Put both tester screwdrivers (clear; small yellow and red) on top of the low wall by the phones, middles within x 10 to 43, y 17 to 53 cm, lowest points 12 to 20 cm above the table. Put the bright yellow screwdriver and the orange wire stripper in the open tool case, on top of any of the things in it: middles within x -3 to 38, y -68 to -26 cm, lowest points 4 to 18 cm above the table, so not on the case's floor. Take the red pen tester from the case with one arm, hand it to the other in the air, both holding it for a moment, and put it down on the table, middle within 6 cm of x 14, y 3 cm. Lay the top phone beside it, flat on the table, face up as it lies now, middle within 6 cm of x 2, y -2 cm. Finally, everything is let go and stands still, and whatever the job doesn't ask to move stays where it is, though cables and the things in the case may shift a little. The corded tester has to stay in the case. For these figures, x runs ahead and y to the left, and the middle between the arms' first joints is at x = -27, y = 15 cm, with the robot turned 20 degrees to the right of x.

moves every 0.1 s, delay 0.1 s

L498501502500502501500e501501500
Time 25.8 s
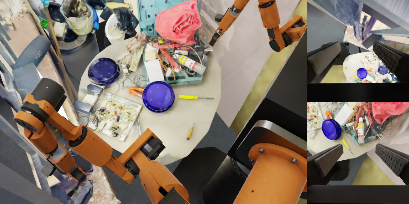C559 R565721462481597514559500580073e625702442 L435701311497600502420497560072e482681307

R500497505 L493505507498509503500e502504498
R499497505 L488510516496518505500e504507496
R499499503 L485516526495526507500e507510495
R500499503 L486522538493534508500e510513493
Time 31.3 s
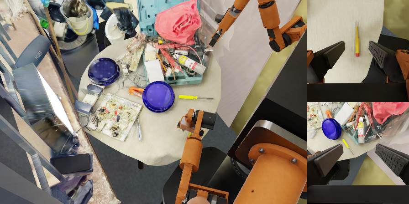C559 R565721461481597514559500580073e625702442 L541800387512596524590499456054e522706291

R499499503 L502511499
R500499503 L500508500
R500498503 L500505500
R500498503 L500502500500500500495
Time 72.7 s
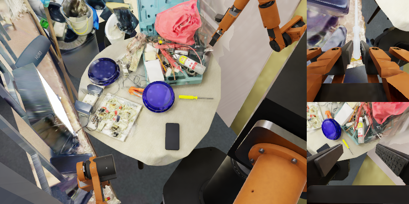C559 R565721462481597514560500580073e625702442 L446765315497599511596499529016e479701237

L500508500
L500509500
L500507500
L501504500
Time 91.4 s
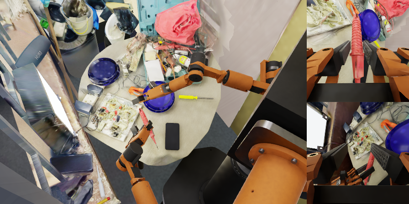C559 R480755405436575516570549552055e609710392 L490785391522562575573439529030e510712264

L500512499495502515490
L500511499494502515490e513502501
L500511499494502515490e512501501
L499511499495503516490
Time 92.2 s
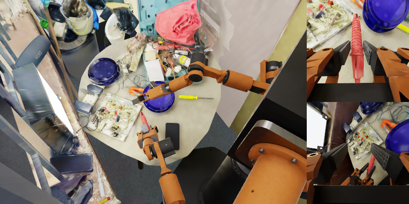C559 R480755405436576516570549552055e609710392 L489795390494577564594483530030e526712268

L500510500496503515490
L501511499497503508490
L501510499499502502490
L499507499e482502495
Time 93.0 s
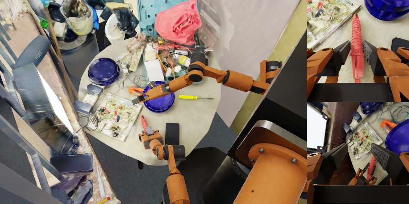C559 R480755405436576516570549552055e609710392 L489801389484578560596499527034e525713268

hold
hold
hold
hold
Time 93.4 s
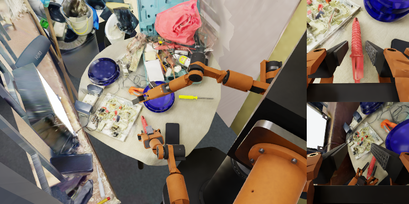C559 R480755405436576516570549552055e609710392 L489801390484578561596500526041e525713268

L502487494
L503475488
L505466482500500500531
L507459478500500500531e498504468
L508458477500501500523e496503470
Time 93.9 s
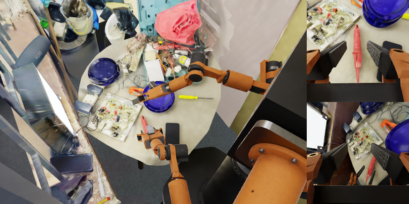C559 R480755405436576516570549552055e609710392 L490789385483577561596499527057e527714261

L505461477500501500507
L504479487
L501496496
hold
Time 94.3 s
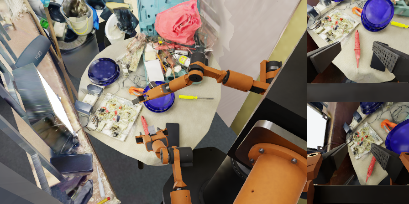C559 R480755405436576516570549552055e609710392 L492776378484577562596499527070e526714252

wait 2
R499503501e499500501
R495509502502496499500e496499505
R489518504505490497500e491498511
R485525508508487496500e486496517
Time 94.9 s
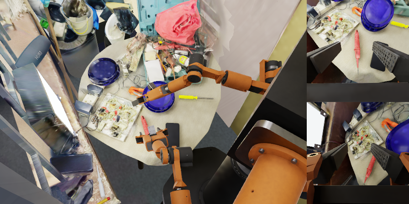C559 R479759405437576514568546557055e607710393 L492776378484577562596499527070e526714252

R483530514509486496500e484495521
R482534521510485496500e481493524
R483536529511484495500e479491527
R486535537512485495500e478489528
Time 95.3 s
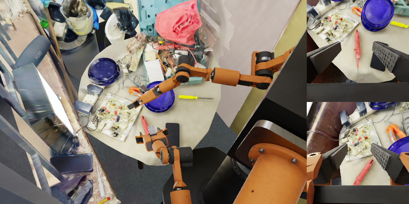C559 R472773412440579511555531577055e600707402 L492776378484577562596499527070e526714252

R489532544512487496500e479488528
R492529548511488496500e480487526
R495524551511490496500e480486524
R498518550510493496500e483487522
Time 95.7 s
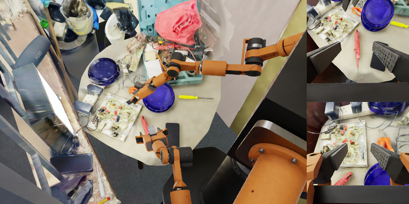C559 R468788430443581513539513591055e592703413 L492776378484577562596499527070e526714252

R500513542508495497500e486488517
R500508535506496498500e490491513
R501505521503498499500e494494508
R499501508e497498503
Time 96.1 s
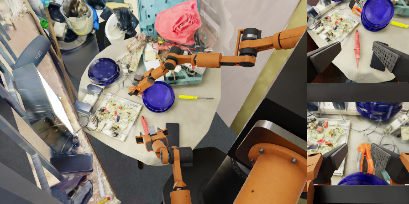C559 R469793446445582518532501595055e586698420 L492776378484577562596499527070e526714252

R499500502
hold
hold
hold
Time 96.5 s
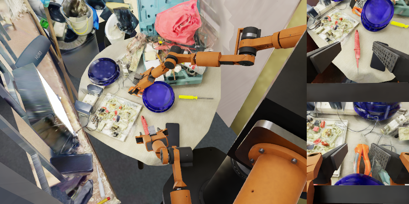C559 R469794448445582518532500595055e586698420 L492776378484577562596499527070e526714252

R499504501501501500500
R498508502501502500500
R498509501500503500500
R499509501
R499509500500502500500
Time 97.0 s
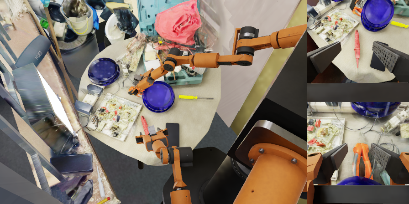C559 R468797449446582520535500594055e583696419 L492776378484577562596499527070e526714252

R499510500
R499507499
R499503500
R499501500500500500474
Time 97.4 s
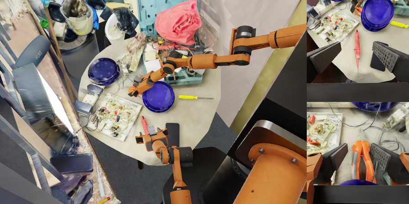C559 R468801449447582521537500593055e580694418 L492776378484577562596499527070e526714252

R500500500500500500474
R500500500500500500481
R500500500500500500483
R500500500500500500483
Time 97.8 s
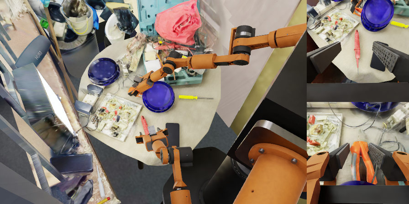C559 R468801449447582521537500593046e580694418 L492776378484577562596499527070e526714252

R500500500500500500483
R498496500502500505490
R496491501504500509490
R495494499503503508490
R490495498503505506490
R488496498502506504490
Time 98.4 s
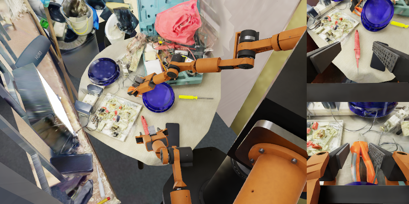C559 R467799449440575526540500592046e583697416 L492776378484577562596499527070e526714252

R488496499502506503490
R488495500502505501490
R489494500501504500490
R490489501500503499490
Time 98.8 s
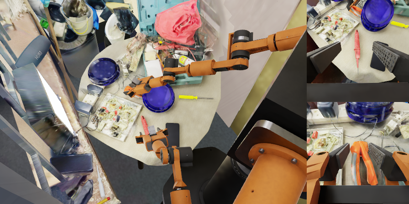C559 R462797449440573534549500587046e576693412 L492776378484577562596499527070e526714252

R490484502500501499490
R494480503498501497490
R497476503497501495490
R501472504496501494490
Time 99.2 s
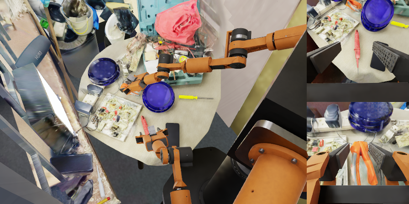C559 R459790449444575534550499587046e575692413 L492776378484577562596499527070e526714252

R504469505495500493490
R518474502496500495490
R531478499497500498490
R523492498
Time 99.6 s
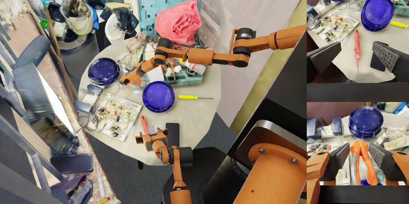C559 R462776450449581529550500587046e579694416 L492776378484577562596499527070e526714252

R508500501
hold
hold
hold
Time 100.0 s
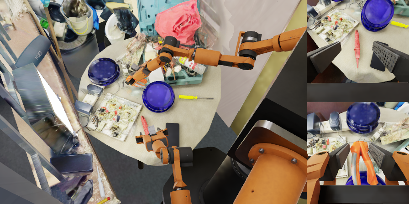C559 R467776450450582528550500587046e585698416 L492776378484577562596499527070e526714252

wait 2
R501500501500501499490e498499500
R503502505499504499490e497498501
R507505511498509499490e497497503
R511507516498512498490e495496505
R514507520498515498490e494495506
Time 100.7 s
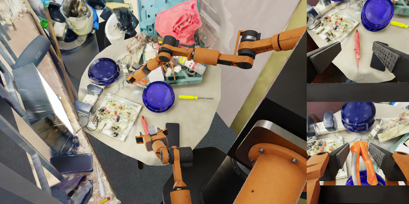C559 R469778453454583531558502581046e584697417 L492776378484577562596499527070e526714252

R517506524498518498490e494494506
R520505527498520499490e493494507
R521504530499521499490e493493508
R522503531500522500490e492492508
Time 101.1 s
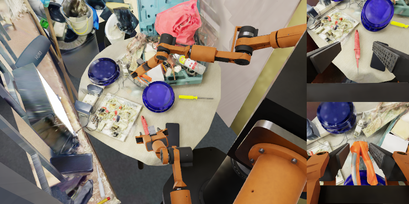C559 R477780463466585539579503561046e581695420 L492776378484577562596499527070e526714252

R522498533501523501490e492492508
R523497532502521501490e492492507
R520495530503520501490e493492506
R519495527503518501490e493492506
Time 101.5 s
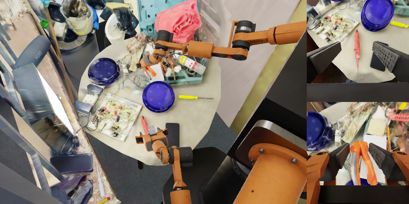C559 R487780477480584550595504531046e578692423 L492776378484577562596499527070e526714252

R516495523503514502490e496495505
R511496516502510502490e498497503
R507497510502506501490e498498502
R503498504e499499501
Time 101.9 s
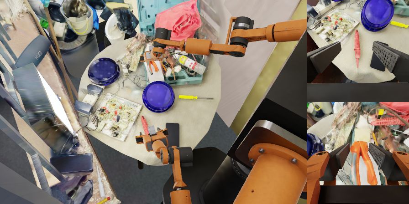C559 R493779485489582556599505513046e576689425 L492776378484577562596499527070e526714252

hold
hold
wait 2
R501504500
R503508501
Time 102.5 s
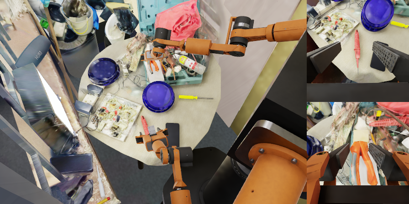C559 R493778485489582557599505511046e576689425 L492776378484577562596499527070e526714252

R503509501
R502509500
R501509500
R501510500
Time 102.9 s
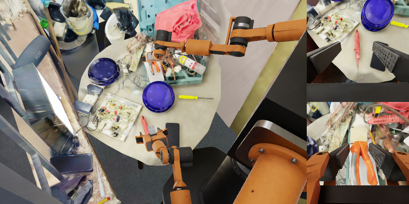C559 R495783486490582557599505511046e576689425 L492776378484577562596499527070e526714252

R500510500
R500509500
R499506500
R499504500
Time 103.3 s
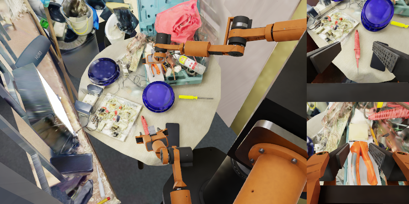C559 R495787486490582557599505511046e574688424 L492776378484577562596499527070e526714252

R500502500499500500514
R500500500499500500509
R500500500500500500507
hold
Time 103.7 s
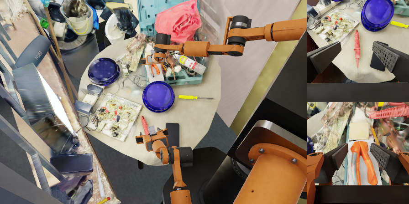C559 R495787486489582557599505511053e573688424 L492776378484577562596499527070e526714252

hold
hold
R501489500
R501478500
R508471495497509499500
